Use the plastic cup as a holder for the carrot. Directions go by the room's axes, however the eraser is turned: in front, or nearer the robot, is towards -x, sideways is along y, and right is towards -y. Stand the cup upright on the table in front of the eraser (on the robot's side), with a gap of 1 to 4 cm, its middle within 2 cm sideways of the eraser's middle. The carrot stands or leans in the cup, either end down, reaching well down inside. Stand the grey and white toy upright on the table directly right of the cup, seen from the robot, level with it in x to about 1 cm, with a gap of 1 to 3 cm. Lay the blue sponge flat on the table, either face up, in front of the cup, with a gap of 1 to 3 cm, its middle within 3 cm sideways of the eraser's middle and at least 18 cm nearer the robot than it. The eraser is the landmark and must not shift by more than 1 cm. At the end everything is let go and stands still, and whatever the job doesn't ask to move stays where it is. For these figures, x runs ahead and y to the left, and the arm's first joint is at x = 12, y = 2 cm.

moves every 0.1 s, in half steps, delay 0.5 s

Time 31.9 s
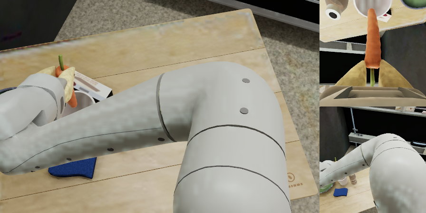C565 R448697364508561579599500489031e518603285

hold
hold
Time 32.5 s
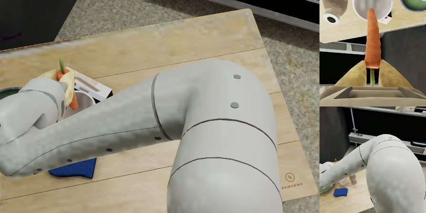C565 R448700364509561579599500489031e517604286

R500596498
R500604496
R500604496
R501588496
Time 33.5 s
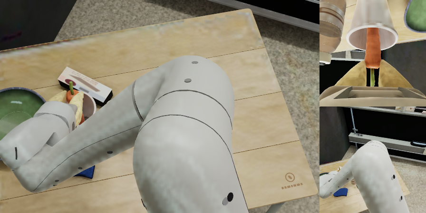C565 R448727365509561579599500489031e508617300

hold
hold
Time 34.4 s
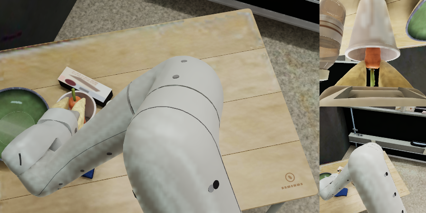C565 R448734364509561579599500489031e505620303

hold
R499480490
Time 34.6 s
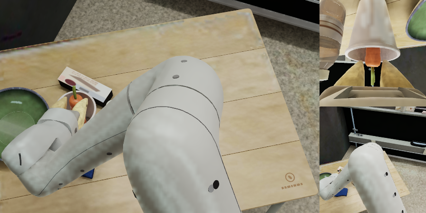C565 R448734364509561579599500489042e505620303

R498462482
R495422476
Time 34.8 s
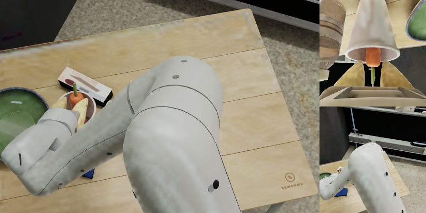C565 R448734364509561579599500489042e505620303

R497394474
R496388486504500501515
R500398496504500501515
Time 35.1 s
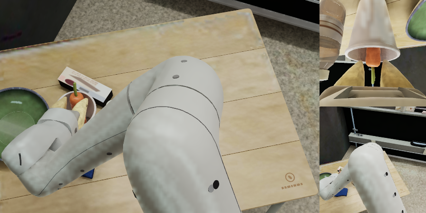C565 R448734364509561578599499489042e505620303

R500420502502500504509
R500438502
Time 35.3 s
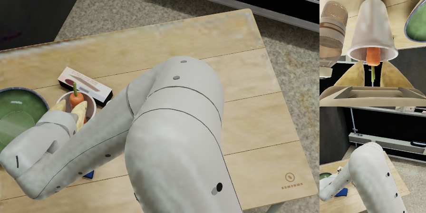C565 R448731361509562578599498489042e506618301

R500462502
R498478502
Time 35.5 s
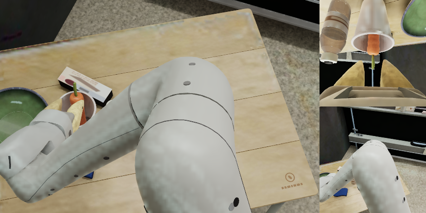C565 R447722358509562578599498490046e509613296

R498486502
R498486502
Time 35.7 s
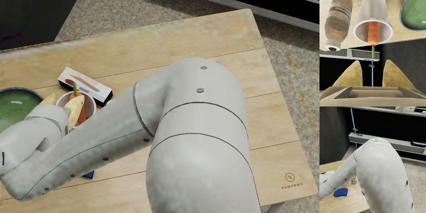C565 R447715358509562578599498490057e512609292

R500490500
R500494500
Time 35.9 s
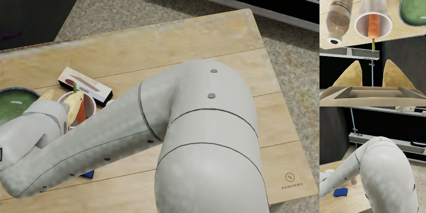C565 R448711358509562578599499490057e513607290

hold
hold
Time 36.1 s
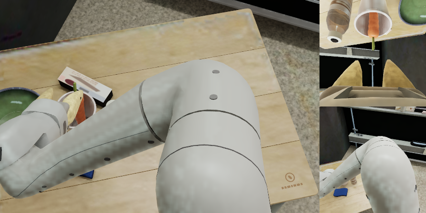C565 R447710358509562578599499490057e514607289

hold
hold
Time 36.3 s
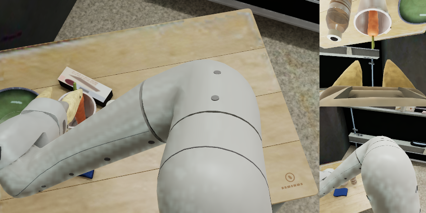C565 R447709358509562578599499490057e514606289

hold
hold
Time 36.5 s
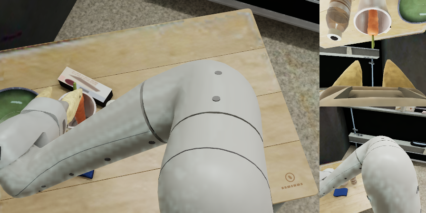C565 R447708358508562578599500490057e514606289

hold
hold
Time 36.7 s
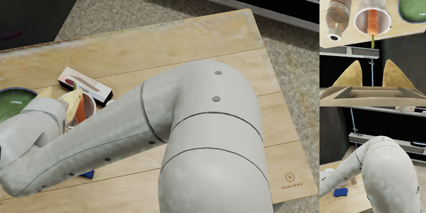C565 R447708358508562578599500490057e514606289

hold
hold
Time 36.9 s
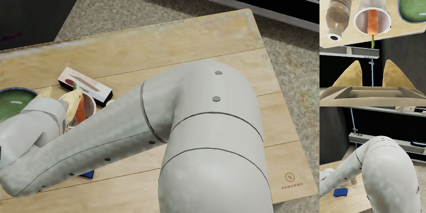C565 R447708358508562578599500490057e514606289

hold
hold
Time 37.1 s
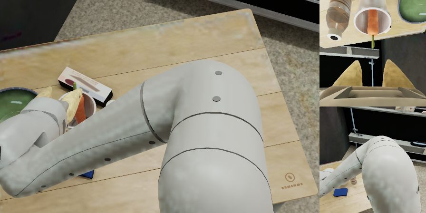C565 R447708358508562578599500490057e514606289

hold
hold
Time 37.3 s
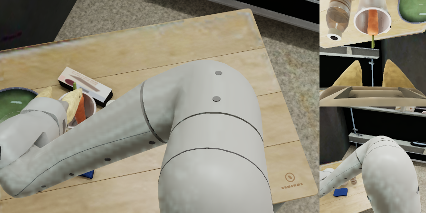C565 R447708358508562578599500490057e514606289

done
